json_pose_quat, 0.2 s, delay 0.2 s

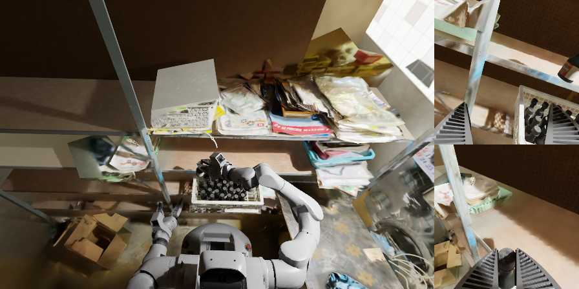R 523 107 144, 54 65 -53, 76 -65 -1, 25. L 356 261 5, 93 0 -37, 12 -95 30, 118. Camera -80 31 1075, 62 -1 -79, 2 -100 3
{"right": {"position": [0.523, 0.107, 0.144], "rotation": [0.206, -0.796, -0.366, -0.437], "gripper": 0.025}, "left": {"position": [0.356, 0.261, 0.005], "rotation": [0.093, 0.817, 0.136, 0.552], "gripper": 0.118}}

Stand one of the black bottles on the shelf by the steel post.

{"right": {"position": [0.545, 0.166, 0.154], "rotation": [0.208, -0.791, -0.371, -0.440], "gripper": 0.015}, "left": {"gripper": 0.119}}
